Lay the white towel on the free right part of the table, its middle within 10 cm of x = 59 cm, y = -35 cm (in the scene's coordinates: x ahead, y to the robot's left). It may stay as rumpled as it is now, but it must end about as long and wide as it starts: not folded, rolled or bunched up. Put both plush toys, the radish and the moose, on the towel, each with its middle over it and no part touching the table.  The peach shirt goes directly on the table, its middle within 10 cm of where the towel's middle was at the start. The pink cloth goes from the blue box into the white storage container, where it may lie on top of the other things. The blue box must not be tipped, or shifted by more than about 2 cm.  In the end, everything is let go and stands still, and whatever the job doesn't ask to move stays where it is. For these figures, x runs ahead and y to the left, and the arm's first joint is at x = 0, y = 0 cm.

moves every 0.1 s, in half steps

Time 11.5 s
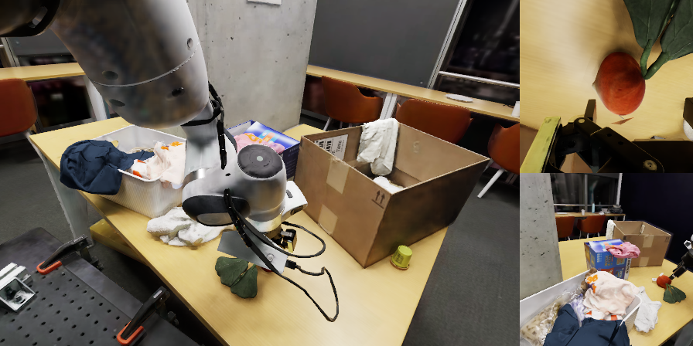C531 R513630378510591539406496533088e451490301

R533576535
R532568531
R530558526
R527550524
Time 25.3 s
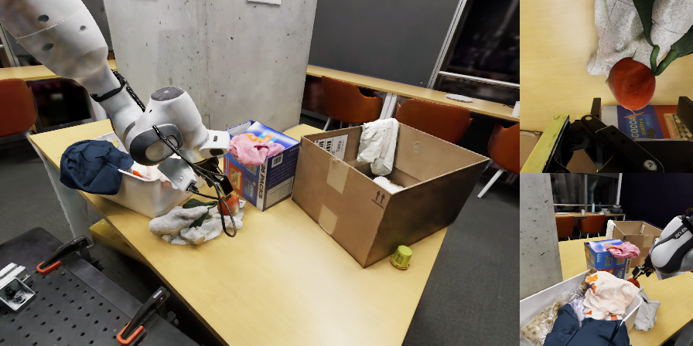C531 R479622421528592528431499572078e406489340

R493522482482490516460
R490532473472486523460
R490534470468484527460
R491536472466484529460
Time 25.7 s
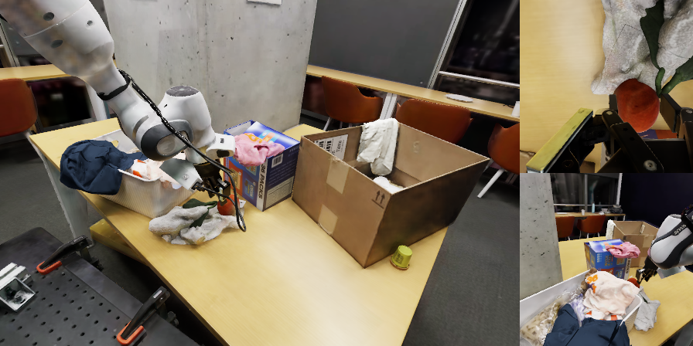C531 R477626416517597517427501568044e407490340

R491538475467482532460
R491552480471482527460
R491566483475484523469
R493578493485486516478
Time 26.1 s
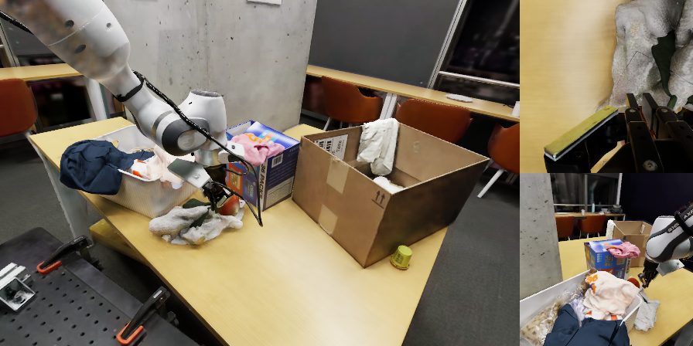C531 R477632412504600502423502564008e411495342

R492580500492490511487
R490572507497492509500
R489560511500492508500
R492542514502494507500
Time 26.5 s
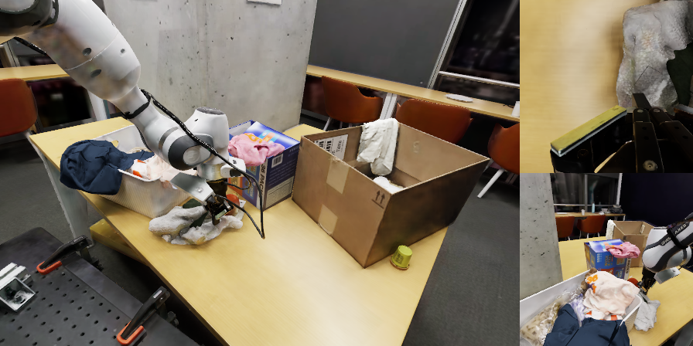C531 R476643410502600498422503563000e413502345

R493530516503494506500
R493524516504494504500
R492520514506496506500
R492520514506496506500
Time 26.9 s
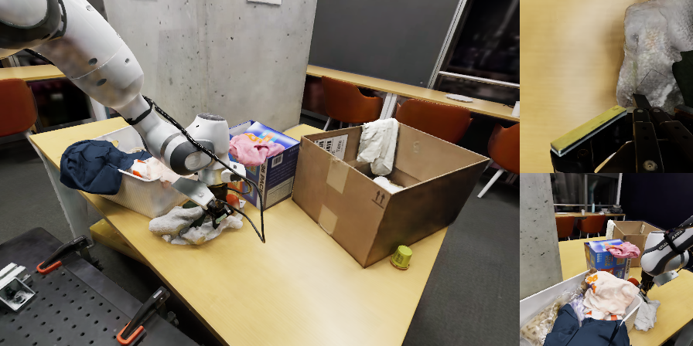C531 R477647410502600498422503563000e414506346

R492522514506496506500
R492524514506496506500
R492524514506496506500
R490522513504496504500
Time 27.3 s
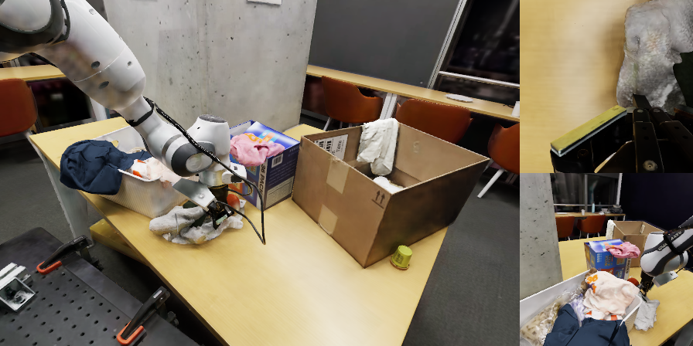C531 R477648411502600498422503563000e414506346

R489520511504496504500
R490520510504496504500
R490518510504496504500
R489518509504496504500
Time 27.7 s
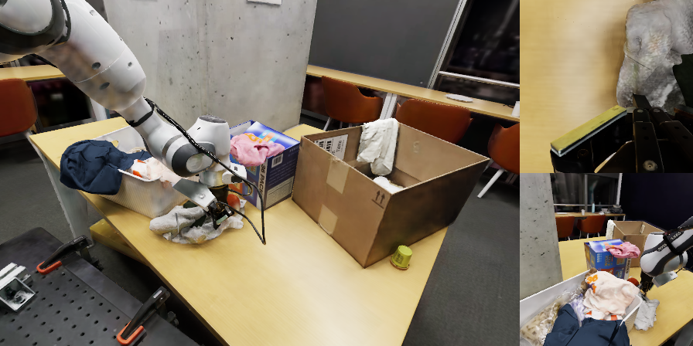C531 R477648411502600498422503563000e415507346

R489518509504496504500
R489518509504496504500
R489518509504496504500
R489518509504496504500
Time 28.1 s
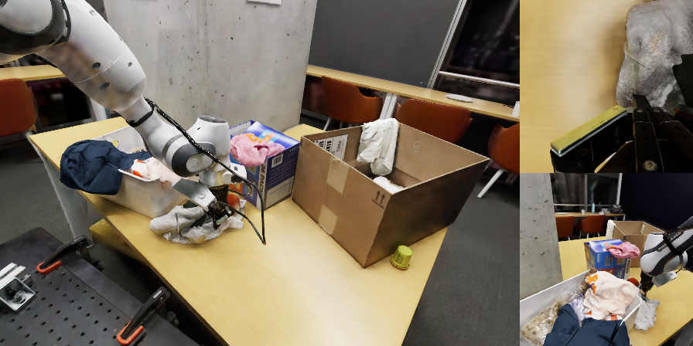C531 R477648411502600498422503563000e415507346

R489518509504496504500
R489518509504496504500
R489518509504496504500
R500516500504496504500
R511516491504496504500
R522516483504496504500
R529516476504496504500
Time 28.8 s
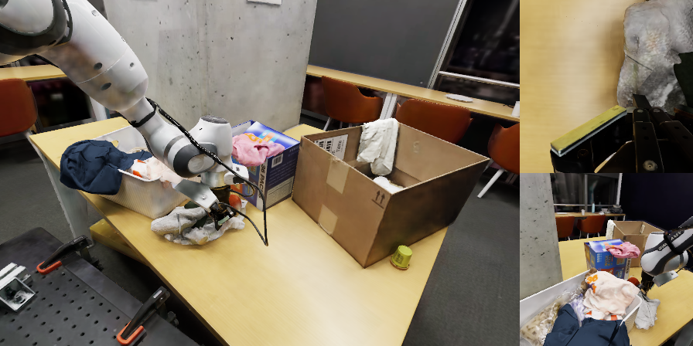C531 R479648410502600498422503563000e416507345

R545516463504496504500
R554516453504494504500
R563514444504494504500
R567514440504494504500
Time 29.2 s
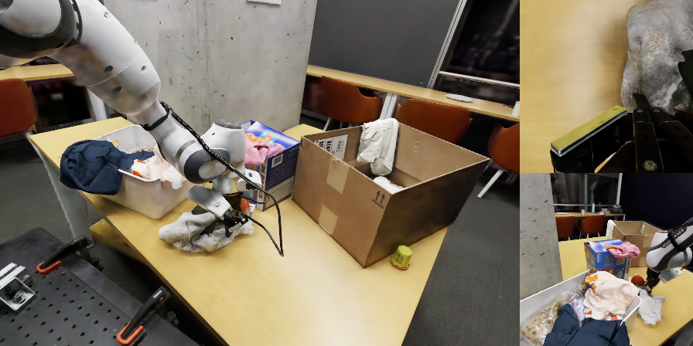C531 R489648402502600498422503563000e421507343

R547514454504496504500
R546514456504496504500
R546514456504494504500
R536514466504494504500
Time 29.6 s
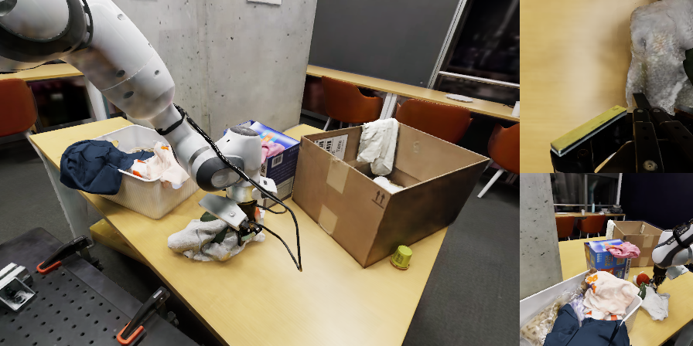C531 R498648395501600498422502563000e426507340

R545514460504494504500
R552514455504494504500
R542514465504494504500
R548514460504494504500
